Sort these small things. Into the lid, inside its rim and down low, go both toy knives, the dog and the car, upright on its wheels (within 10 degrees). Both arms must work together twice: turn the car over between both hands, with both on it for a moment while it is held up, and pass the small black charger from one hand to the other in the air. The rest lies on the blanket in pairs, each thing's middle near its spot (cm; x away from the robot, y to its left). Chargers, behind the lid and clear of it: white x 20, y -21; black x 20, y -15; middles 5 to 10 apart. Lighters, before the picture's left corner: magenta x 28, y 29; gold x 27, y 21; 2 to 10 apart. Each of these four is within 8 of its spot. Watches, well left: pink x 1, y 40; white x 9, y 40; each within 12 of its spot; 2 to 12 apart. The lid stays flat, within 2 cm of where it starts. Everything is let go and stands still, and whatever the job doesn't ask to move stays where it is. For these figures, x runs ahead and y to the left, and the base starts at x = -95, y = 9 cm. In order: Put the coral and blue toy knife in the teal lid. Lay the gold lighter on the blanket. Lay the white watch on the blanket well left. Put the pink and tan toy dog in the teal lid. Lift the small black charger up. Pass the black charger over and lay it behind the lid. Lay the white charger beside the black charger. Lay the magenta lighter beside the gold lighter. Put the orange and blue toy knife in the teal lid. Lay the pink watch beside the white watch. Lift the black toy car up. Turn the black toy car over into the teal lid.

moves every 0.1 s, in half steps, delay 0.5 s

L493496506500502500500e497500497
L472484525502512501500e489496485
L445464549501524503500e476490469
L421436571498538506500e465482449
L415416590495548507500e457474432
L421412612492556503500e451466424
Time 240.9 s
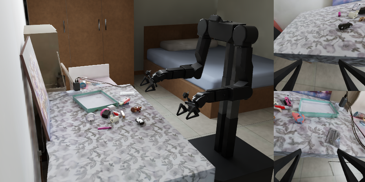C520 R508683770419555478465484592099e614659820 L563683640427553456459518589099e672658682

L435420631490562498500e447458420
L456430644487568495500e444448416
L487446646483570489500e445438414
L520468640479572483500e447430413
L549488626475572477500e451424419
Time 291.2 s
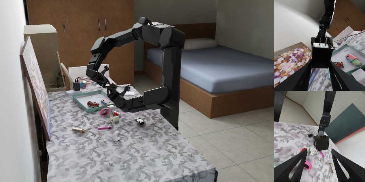C520 R450650697570517431458432440067e429597794 L452655686445468577542569559043e533634607

R509500489
R518500477
R534494467
R542490461
R550490465496494498500
R550492469497494497500
R538496477
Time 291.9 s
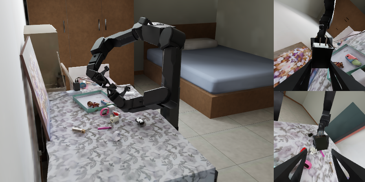C520 R450651696569518430457432440067e429598793 L452656686445468577542569559043e533635607

R530494486
R518492494
R513490499
R513490499
R513490499
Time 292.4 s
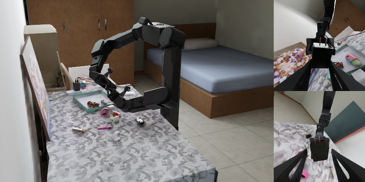C520 R457652687569518430457432440067e428601788 L452656686445468577542569559043e533635607

R509492499
R506494500
R506494500
R506494500
R506494500
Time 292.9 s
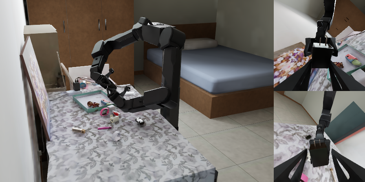C520 R459652686569518430457432440067e428602786 L452656686445468577542569559043e533635607

R506494500
R506496500
R504496500
R502498501
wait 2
R499500502499500502460
R500500500499500502460
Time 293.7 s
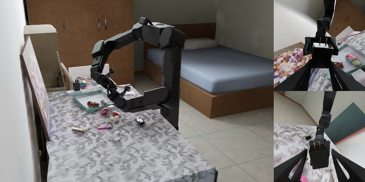C520 R459651686570517431457432440067e428602786 L452656686445468577542569559043e533635607

R499502502500500500460
R497500501500500500460
R497502501499500502460
R498502499499500502460
R498502499
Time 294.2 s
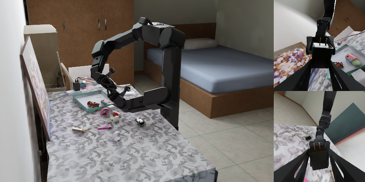C520 R460651686570517431457432440049e428602786 L452655686445468577542569559043e533635607

R498500499
R498500499
R497500501
R498500499 L500500500500500500530
L500500500500500500530
R497502501500500500460 L500500500500500500527
R497502501500500500460 L500500500500500500508
R497504501501502503460
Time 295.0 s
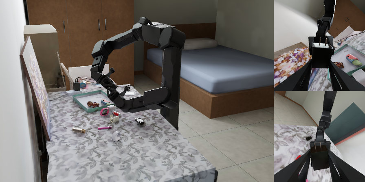C520 R460651686570517431457433440044e428602786 L452655686444468577542569559043e533635607

R497504501501502503460
R499502502
R483498515 L514506482
R468496530 L526514465
R431508540505500504490 L532526440497500486478
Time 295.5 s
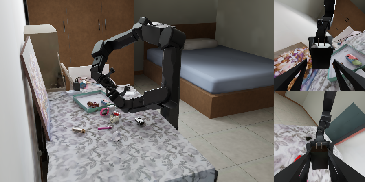C520 R460651686570517431457432440041e428602786 L452655686445468577542569559071e533635607

R394524551511504511490 L530534413492500473478
R366536539524510525490 L522524422489500465488
R368542535535510534490 L510510446489500459500
R382536528537506535490 L504486469493502460500
R390534523535504535490 L502482470493500460500
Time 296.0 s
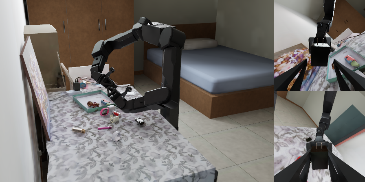C520 R460650688573514433458432440041e428601787 L455656685446467577544567560066e534634606

R395534518535504535490 L505488467493496460500
R402532511536504533490 L505488467493494460500
R402530511535502534490 L504488469493492460500
R396530515537502535490 L502486470493490460500
R395528517537504535490 L500488470493486460500
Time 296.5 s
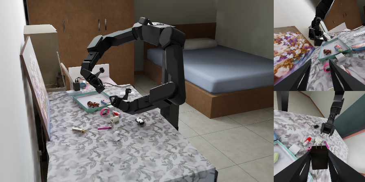C520 R437658698567543439470441425041e425592786 L458664671437495577566549557048e541623596

R395526517535504536490 L501486468494484463500
R397526517535504536490 L501486468493482465500
R396528519537504535490 L499488467492480466500
R400534516535504534490 L494482467494478469500
R400538516535504536490 L492482466494474469500
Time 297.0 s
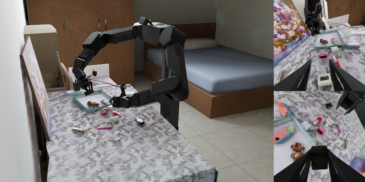C520 R418668702551575459484462409041e421584775 L459667664435527571576520562048e543614590

R407558519530506532490 L492482466493472471500
R415578521524506525490 L495482470492472473500
R446590525516506513490 L495482472491470475500
R469586526511508505490 L494482474493468475500
R470554524507508505490 L493482480494466478500
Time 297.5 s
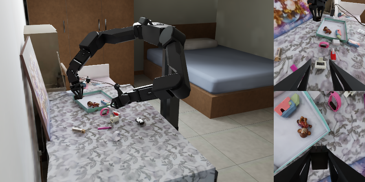C520 R399678705528595486492488401041e420583758 L460670657438555556565495576048e545610588

R468530519503508508490e516538483 L489482485493466482500
R472508514501504507523e506520500 L487482495494466484500
R488508512501506503523 L487484495493464486500
R492506514504504502521 L485486489490464487500
R489500511 L482490486489464491500
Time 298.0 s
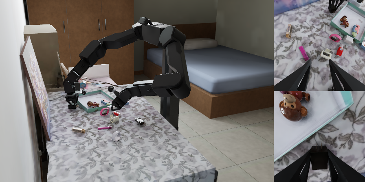C520 R389696707516599498492499400041e425594741 L461672647445578530533488593048e545609588

R483496508 L479498482489466495500
R486498507 L482512481490472493500
R486474507 L479522482493484497500
R488452508 L472528479496494500500
R504416500499502502538 L484518482
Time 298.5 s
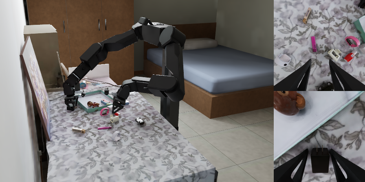C520 R387699708515599499491500400061e427599739 L461673640454589503494494600048e539615592

R505384504498508506538 L493508486
R539390499500518506524 L495498496
R578414490503528508505 L495498496
R610448475500530504500 L495498496
R620474477498534504500 L495498496
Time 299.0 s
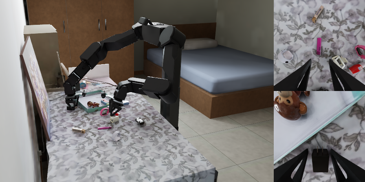C520 R389696708515599501490503401068e426597742 L457678637458590491477500597048e532620596

R623494487497540503500 L495498496
R616496493498546506500 L495496496
R599486512510552517500e498486551 L497496497
R608482533519552517500e494474545
R616490528513532514500
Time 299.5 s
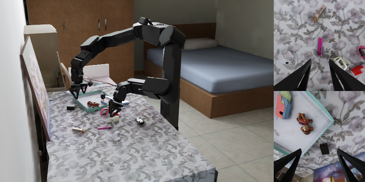C520 R403675707505600505465507407099e421589760 L457678637459591490477500597048e532620596

R618486502504530510500 L496498498
R619506500500520504500e510526498 L496498498
R612522502500510500500e507522483
R559532510
R529534499
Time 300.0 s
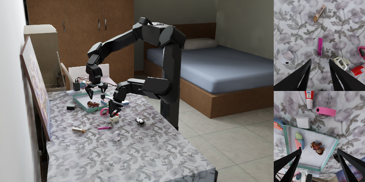C520 R431674703499600506428503431099e426603772 L457678636459591490477500597048e532620596

R507528503e497494488
R500516506e494486489
R488504503
R481496494
R483498495
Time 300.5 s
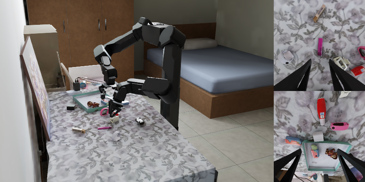C520 R452676703495600507418500443099e428608771 L457678636459591490477500597048e531620596

R484498496
R484498496
R484498496
R484498496
R484498496
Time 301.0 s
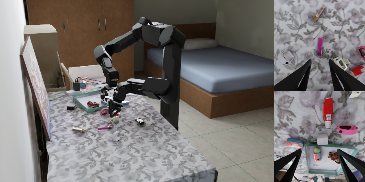C520 R455680705496600508419502442099e428609770 L457678636459591490477500597048e531620596

R484498496
R489500500
R494500500
R496500500
R496502500
R496502500
R496500500
R496500500
R496500500
R496500500
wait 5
R501520503500498500486 L491518496
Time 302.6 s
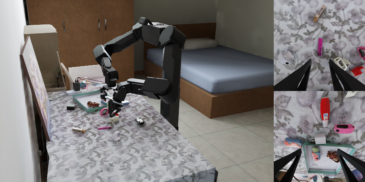C520 R453679704495600508418501442099e427608770 L457678636459591490477500597048e531620596

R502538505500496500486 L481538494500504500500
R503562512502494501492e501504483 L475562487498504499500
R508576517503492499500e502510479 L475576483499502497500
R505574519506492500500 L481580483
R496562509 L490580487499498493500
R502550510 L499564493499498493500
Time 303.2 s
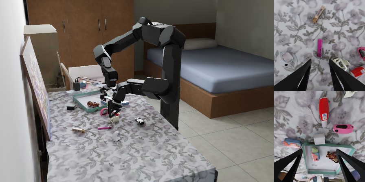C520 R452680703495600507418500442088e427608769 L454680636457590491478500598048e531621597

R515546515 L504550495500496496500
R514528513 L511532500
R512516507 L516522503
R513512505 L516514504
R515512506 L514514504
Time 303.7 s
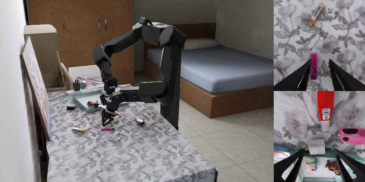C520 R450693704493600506421498439083e428609766 L446692634456589492482500598048e527625600

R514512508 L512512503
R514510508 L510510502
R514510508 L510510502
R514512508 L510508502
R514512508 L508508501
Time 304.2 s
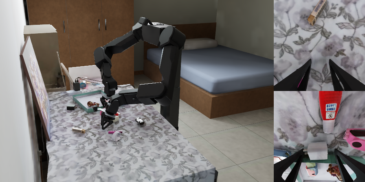C520 R451697705494600507421499439083e429611765 L445697633456590491480500598048e526627602

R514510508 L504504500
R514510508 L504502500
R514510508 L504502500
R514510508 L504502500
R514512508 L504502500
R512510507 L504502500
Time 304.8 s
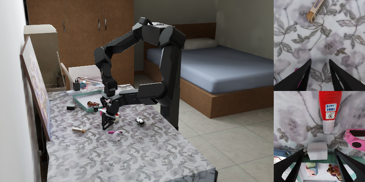C520 R451697705494600507421499439084e429611765 L446698633457590491480500598048e526627602

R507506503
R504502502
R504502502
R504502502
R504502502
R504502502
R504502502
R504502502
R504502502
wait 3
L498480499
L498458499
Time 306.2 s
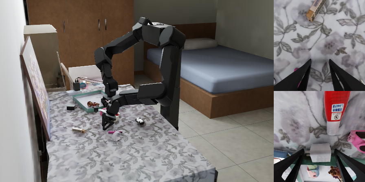C520 R452698706494600508421500439084e429612765 L446698634457590491480500598048e527627602

L501418498499506502500
L503388488498508504500
L523380471496516509500
L551394467496524509500
L587430454498526504500
L595452449498526504500
L594484451497518501500
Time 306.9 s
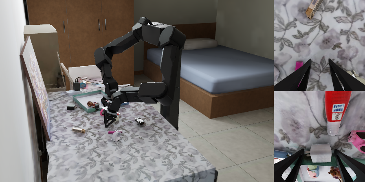C520 R452698706494600508421500439084e429612765 L449694635462592493481499598048e527626601

L587506463498512499500
L543520481500506500500
L510530491
L494522498
L496516498
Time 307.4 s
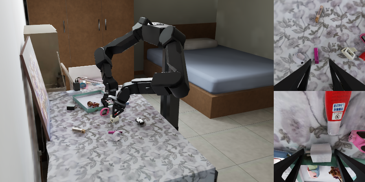C520 R452698706494600508421500439084e429612766 L465674625457590500501501600048e545607587

L498508504
L499506502
L500506504
L501504503
L501504503
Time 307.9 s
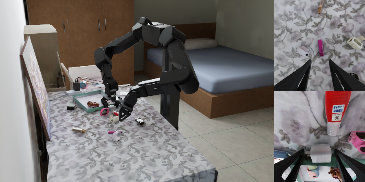C520 R452698705494600508421500439084e429612765 L473677620456590501504501600048e554601585

hold
hold
hold
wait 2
L491520501500494500500
L482538501500488500500
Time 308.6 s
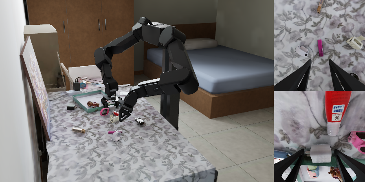C520 R452698705494600508421500439084e429612765 L473678621456590501505501600048e553602585

L475562507501484498500
L471572503501480498500
L473570497499486497500
L475564494
L481546488
L488534488
L493514491
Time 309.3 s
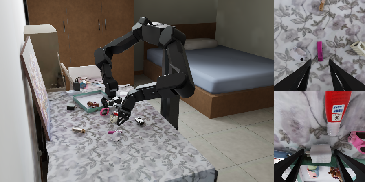C520 R452698705494600508421500439084e429612765 L469686622456590498496500600048e549609588

L496504494
L498498495
L499498497
L497498497
L497498497
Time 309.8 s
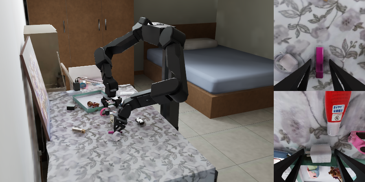C520 R452698705494600508421500439084e429612765 L464698621458590496491500600048e543617592

L499498497
L499496497
L499496497
L499496497
L499496497
L499498497
L499496497
L499498497
L498496499
L498498499
L498498499
L498496499
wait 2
L498498499
L498496499
hold
L498498499
hold
R500500500500500500460 L499498497500500500460
R500500500500500500460 L498498499500500500460
R500500500500500500460 L498498499499500502466
R500502500500500500460 L496496498499500502482
R500500500500500500460 L498498499500502500482
R500500500500500500460 L498498499502502501482
L499498497
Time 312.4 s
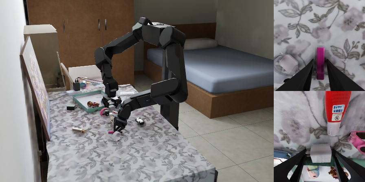C520 R452698705494600508421500439065e429612765 L464698621458590496491500600027e543618592

L501498494
L499498493
L501498494
L501498492
L501498494
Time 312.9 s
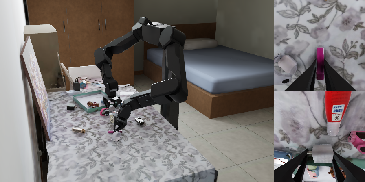C520 R452698705494600508421500439059e429612765 L464698622457590497492500600019e543617592

L499498493
L501498494
L499498493
L499498493
L499498493
L499498491
L501498492
L501498494
hold
L500498496
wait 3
R505480493 L499480497
R508460486 L499462497
R509422473 L493428497
R499392461494496499490 L478398501
R445402470490492504490 L438396493501510507490
R406432495492490503490e466404509 L412414487501520507490
R377468524498494504490e472412521 L389450470499522506490
R345488543504496510490 L384482457497522501490
R348500546503498508490 L378502459498522499490
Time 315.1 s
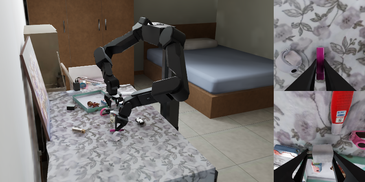C520 R455691705497599511421504439059e428610765 L466692620460592496491501600019e543614591

R353500544504496506490 L380502460499522502490
R350494541503498508490 L385514453499522502490
R348492540501498509490 L388522452497522501490
R351490543501498507490 L404550455496512498490
R351488543502498505490 L421570460496506498490
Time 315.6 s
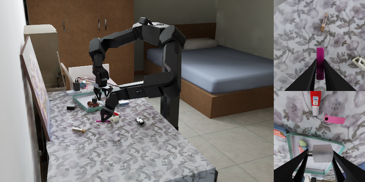C520 R436680705497600505430502429059e422594767 L445678616458591505513500599019e533607589

R352490537501498507490 L460582472
R360494527501496507490 L482576475495494496490
R383522520502496505490 L494552484
R392546524502500505490 L500540496
R427564519504502506490 L498522504499500497520
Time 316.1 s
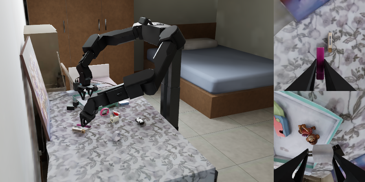C520 R405682716496600506438502421059e421587767 L419684610458589516535499594019e509605597

R461578521507506505490 L499512508499502497520
R492568514504504500490 L497506512498502499517
R492544510506504502490e519548471 L496506514
R486512503502502505520e508522490 L498504516
R502510494494508500520 L500506515
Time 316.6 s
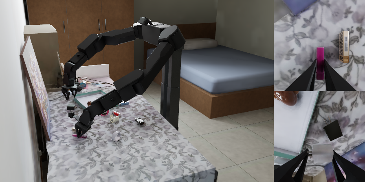C520 R379686722495600503443499418059e421585755 L415696606459590514534500594019e497609606

R502504501500500500518 L498506514
L498506514
L498506514
L498506516
L498506516
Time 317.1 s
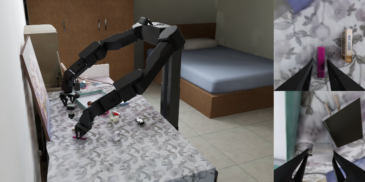C520 R374698725493600505441500419067e425597744 L415697605459590513533501594037e496609607

L498482516
L498462516
L497422527501510503507
L502396520499512502507
R500480500 L501396539494530504500
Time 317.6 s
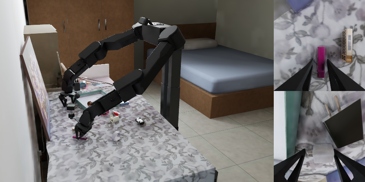C520 R374699725493600505441500419077e425597744 L415697605459590513533501594037e496609607

R500460500 L494406560488544504500
R512426492497498497495 L500436567485548500500
R508394492496498500495 L508458562486548496500
R536390487492486499500 L512472549486546496500
R573408487493478495500 L508472547486548496500
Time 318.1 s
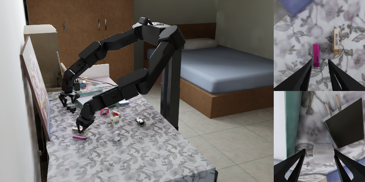C520 R374699725492600506441500419077e425596745 L418687608465593513539502592042e502605601

R610442486494466489500e496466596 L507474555489548495500
R618460483494458489500e501480574 L503478560490548498500
R620472484495458491500 L500480572492550499500
R619478490495458491500 L504482571493550497500
R620480494496458490500 L504480567493550497500
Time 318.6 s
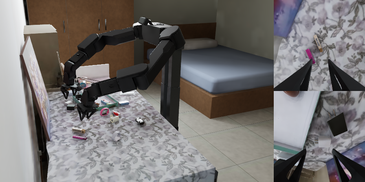C520 R380683726492599509444503417072e421585759 L422676621474595514572509569042e501598598

R617482502497458492500 L503480564494550498500
R613482505499458493500 L504480567497550497500
R613482505497460492500 L505482565497550497500
R616484503497460492500 L505482565497550497500
R617484506497460492500 L507480566497550497500
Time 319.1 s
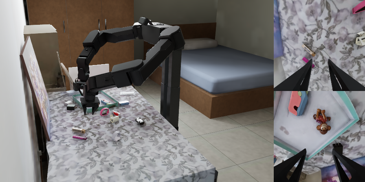C520 R408677724499600505474505404072e420581774 L426674632485598514594509533042e495593601

R619486507497458492500 L504480567499550497500
R623490507498458490500e498506475 L508480569502550496500
R629494507498462488500e498516464 L509482567503550497500
R633492500498464490500 L511482567503550497500
R616506499497474492500 L513482566504550495500e453446550
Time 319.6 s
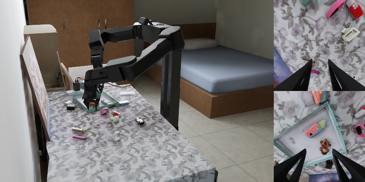C520 R434674724502600504507504400072e421581776 L430673645497599515600504491042e487589607

R601520502498484490500 L511482566504552495500e450436557
R560530502499492493500 L514482560499554497500
R532532501500496496500 L522486572504552495500
R511518500 L529502580504542495500
R505508498 L529510580503532497500
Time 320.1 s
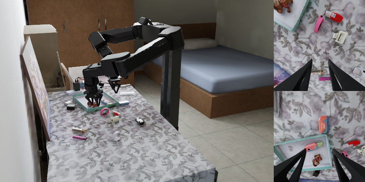C520 R461673726504600504535502406072e421585771 L433671659509598518588501452042e478585616

R496502494 L523522558504518500500
R498502495 L520534535500510500500
R496502494 L519528517
R498502495 L510514513
R498502495 L501502509
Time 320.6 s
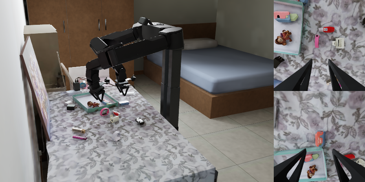C520 R472679727508600504540501408072e422594768 L437669675519597515563500422042e469576628

R498502495 L501500509
R498502495 L501500509
R498502495 L501500509
R498502495 L501500507
R498502495 L501500509
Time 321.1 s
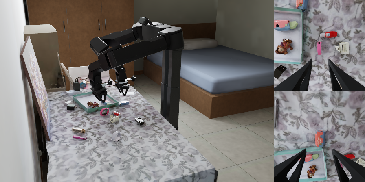C520 R472679727508600504540501408072e422594768 L440674680521597515559500419042e467579632

R498502495 L500500506
R498502495 L499500508
R498502495 L500500506
R498502495 L501500507
R498502495 L501500507
R498502495 L501500507
R497502497 L499500508
L500500506
L500500506
L501500509
L501500507
L501500507
L501500507
L500500506
L500500506
L500500506
L500502506
R501518498 L503516512
R503536499 L507530514500500500500
R510560507503504497500 L516550520
R511570509503504497500 L516562518
R509568510 L513560514
R507560509e519548501 L511552511
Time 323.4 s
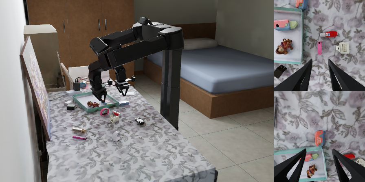C520 R471680726507600503540500408072e423595767 L440674680520597515558501419042e467580632

R507546509e516542509 L506538507
R509532508 L505528504
R499514502 L500516504
R497504503 L500508504
L500504504
